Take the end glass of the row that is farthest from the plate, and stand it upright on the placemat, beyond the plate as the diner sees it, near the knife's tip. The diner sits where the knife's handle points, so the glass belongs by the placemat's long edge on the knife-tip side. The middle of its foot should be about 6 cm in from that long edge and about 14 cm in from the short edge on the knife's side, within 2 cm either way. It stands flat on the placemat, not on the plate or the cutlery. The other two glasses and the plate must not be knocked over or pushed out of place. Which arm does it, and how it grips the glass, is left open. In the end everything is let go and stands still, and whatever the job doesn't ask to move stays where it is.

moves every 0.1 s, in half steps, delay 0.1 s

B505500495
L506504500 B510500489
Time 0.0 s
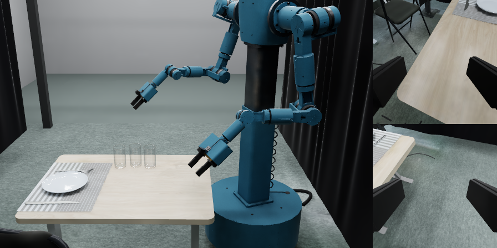C520 R422669795430568477469501595072e543629844 L506676604428564474465499594072e633631646 E500554

L504504500 B515500483
L503504499 B518500481
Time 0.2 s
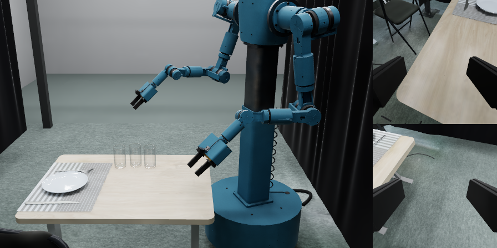C520 R421669795430568477469501595072e543629844 L504676604428564474465499594072e631631645 E500554

L504504499 B519500480
L504504501 B519500479
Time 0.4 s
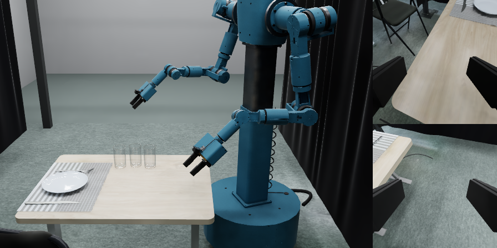C520 R420669798430568478471501596072e543629844 L500676605428564475467499594072e627631644 E500554

B519500479
B520499479
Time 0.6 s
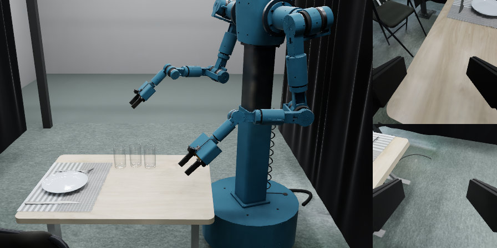C520 R419669800429568480473501596072e542629844 L495676606427564477469499595072e623631642 E500554

B520499479
B520499479
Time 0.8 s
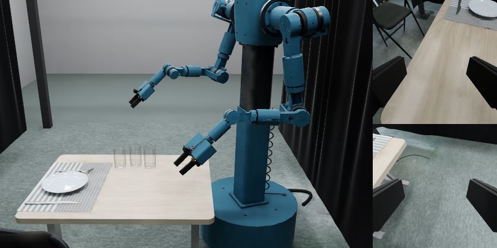C520 R418669803429568481475501597072e542629845 L489676607427564478471499596072e619631641 E500554

B520499479
B519499478
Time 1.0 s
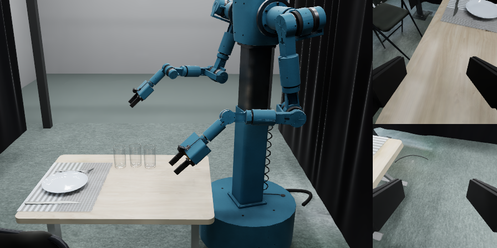C520 R416669806429568482477501597072e541629845 L484676609426564480473499596072e614631640 E500554

B519499478
B519499478
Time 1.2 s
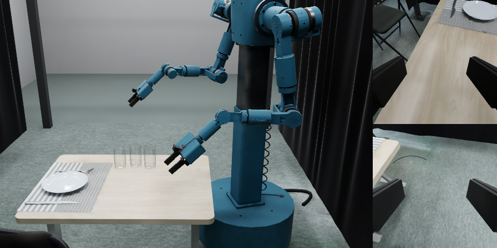C520 R415669808428568484479501598072e541629845 L479676610426564481475499597072e609631638 E500554

B520499478
B520499479
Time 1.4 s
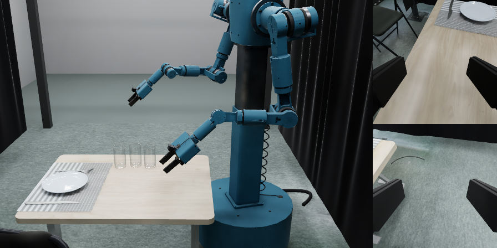C520 R414669811428568485481501598072e540629845 L474676612425564483477499597072e605631637 E500554

B520499479
B520499479
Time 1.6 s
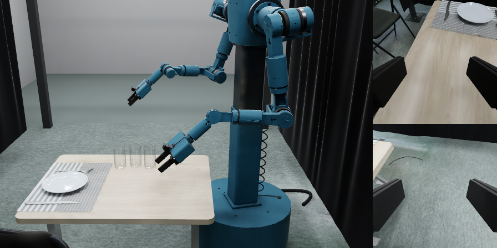C520 R413669814428568487483501598072e540629846 L469676613425564484478499598072e600631636 E500554

B520499479
B519499479
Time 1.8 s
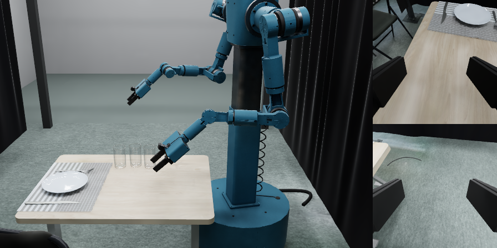C520 R412669817428568488485501599072e539629846 L464676615425564486480499598072e596631636 E500554

B519499479
B519499479
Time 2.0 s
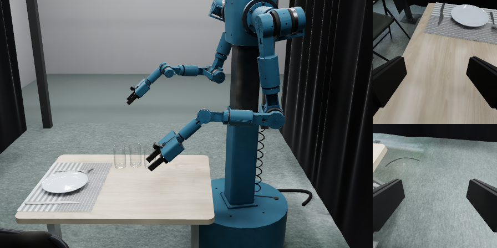C520 R411669820427568490487501599072e539629846 L459676617425564487482499598072e591631635 E500554

B520499479
B520499478
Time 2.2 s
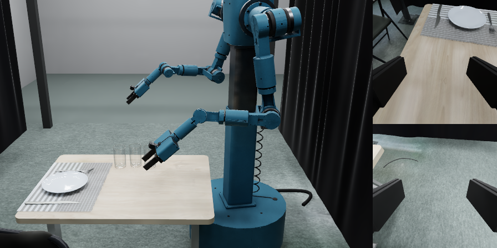C520 R410669823427568491489501599072e539629847 L454676619424564489484499599072e586631634 E500554

B520499478
B520499478
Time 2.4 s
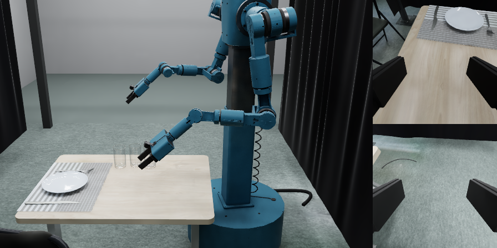C520 R409669826427568493491501600072e538629847 L449676621424564490486499599072e582631633 E500554

B520499478
B520499479
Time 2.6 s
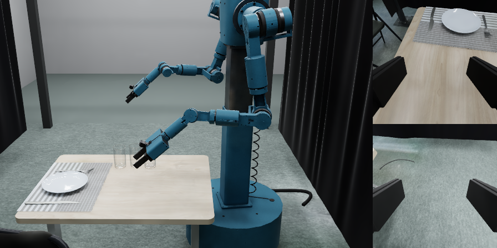C520 R408669829427568494493501600072e538629847 L444676623424564492488499599072e577631633 E500554

B520499479
B519499479
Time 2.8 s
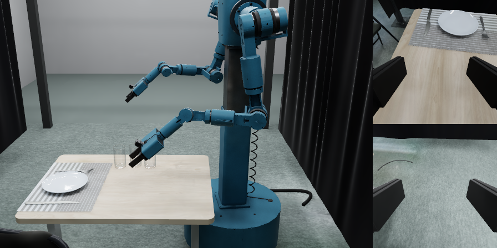C520 R408669832427568496495501600072e537629848 L439676625424564493490499600072e572631633 E500554

B519499479
B519499479
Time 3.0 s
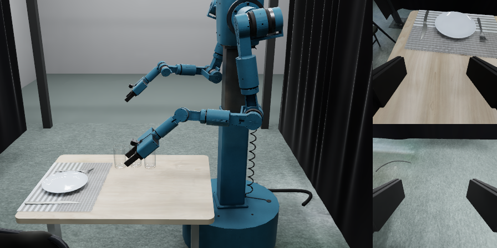C520 R407669835427568497497501600072e537629848 L434676628424564495492499600072e568631632 E500554

B520499479
B520499478
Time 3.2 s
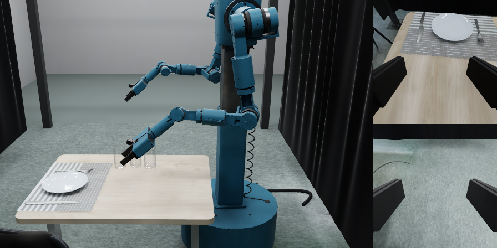C520 R406669837427568498499501600072e537629848 L429676630424564496494499600072e563631632 E500554

B520499478
B520499478
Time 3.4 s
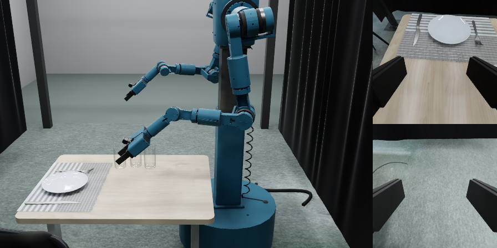C520 R406669840427568500501501600072e536629849 L425676633423564498496499600072e558631632 E500554

B520499478
B520499479
